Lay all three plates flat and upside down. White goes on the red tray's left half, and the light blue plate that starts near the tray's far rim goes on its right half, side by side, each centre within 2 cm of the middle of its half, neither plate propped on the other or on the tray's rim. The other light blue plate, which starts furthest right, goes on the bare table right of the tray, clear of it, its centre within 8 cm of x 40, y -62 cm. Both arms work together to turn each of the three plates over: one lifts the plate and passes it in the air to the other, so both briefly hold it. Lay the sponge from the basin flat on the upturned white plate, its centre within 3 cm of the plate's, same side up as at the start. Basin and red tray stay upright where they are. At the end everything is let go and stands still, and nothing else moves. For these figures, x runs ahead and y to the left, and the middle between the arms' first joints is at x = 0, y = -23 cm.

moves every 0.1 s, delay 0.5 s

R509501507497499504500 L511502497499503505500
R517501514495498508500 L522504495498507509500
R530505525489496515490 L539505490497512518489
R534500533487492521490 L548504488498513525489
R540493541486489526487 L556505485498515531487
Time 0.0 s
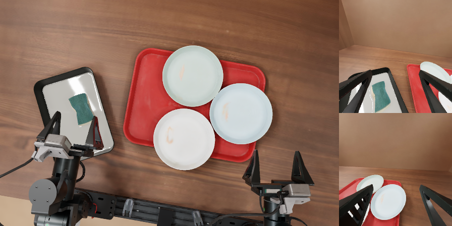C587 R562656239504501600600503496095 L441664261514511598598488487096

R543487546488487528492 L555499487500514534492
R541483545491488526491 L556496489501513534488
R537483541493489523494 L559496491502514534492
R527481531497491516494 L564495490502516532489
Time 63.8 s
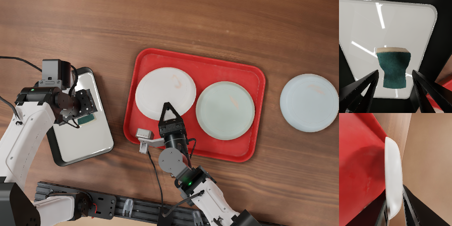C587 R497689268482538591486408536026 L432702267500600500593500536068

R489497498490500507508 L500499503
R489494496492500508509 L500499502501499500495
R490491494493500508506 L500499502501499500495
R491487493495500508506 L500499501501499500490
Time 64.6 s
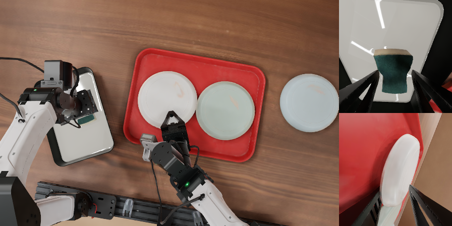C587 R500701261489563577484422561053 L432704267500600500593500536064

R495488497500500506500 L501499501501500499490
R497491499500500505500 L501499501501500499490
R497492499500500505500 L501499500500500499490
R497492499500500504500 L501499501500500499490
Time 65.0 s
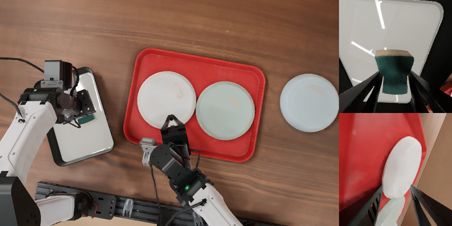C587 R500700257488567573484426565057 L432704267500600500593500536050

R497492499500500504500 L501499501501500500495
R497494499500500504500 L501499501500500500495
R498497499 L500499500500500500495
L501499501501500500505
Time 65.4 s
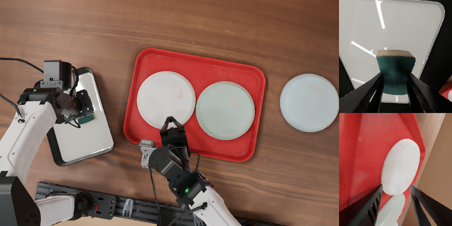C587 R499699256487567573486426566057 L432704267499600500593500536040

hold
hold
hold
hold
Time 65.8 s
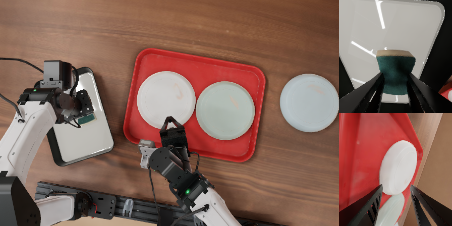C587 R498697256485566573488425565057 L432704267499600500593500536040

hold
hold
hold
R501490497 L500488500
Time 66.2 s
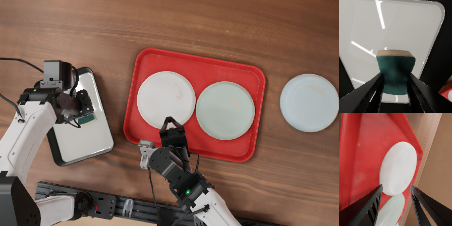C587 R498697256484567573489426566057 L432704267499600500593500536040

R502480494 L500477500
R504467491 L499462501
R505460491 L499451508
R521459494505503502500 L501445512504500500500
R536460498509505502500 L502444512504500500500
R555469499510507500506 L523455512503500500500
R572482500509509496506 L544466514503501500500
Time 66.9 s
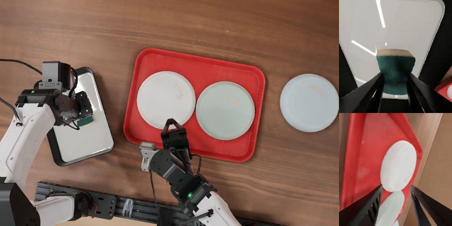C587 R500693253485568572487427567057 L432699265500600498593501537040

R575487500509508495506 L564481513
R574488499508507495500 L571492513
R569488498508505495500 L574501511498495499500
R566489497507503495500 L574505510497494500500
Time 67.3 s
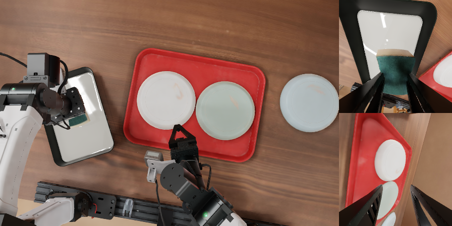C587 R508679250483561577494421561060 L433683267499600499593501537040

R556492497505501495500 L575504510497493500500
R546494497504498496500 L576503510498494500500
R530499497501496496500 L574507510498494500500
R519502497500494497500 L571511509498494500500
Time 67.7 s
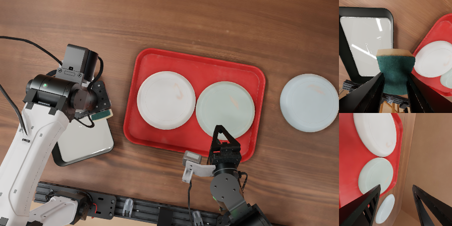C587 R532673250494552585502415552066 L454677270501600504595498531040

R506505499498494498500 L550526506498495501500
R500506499498495498500 L531538504498496501500
R497506500497496498500 L513540503498496501500
R500506500497498498500 L503540498496498503500
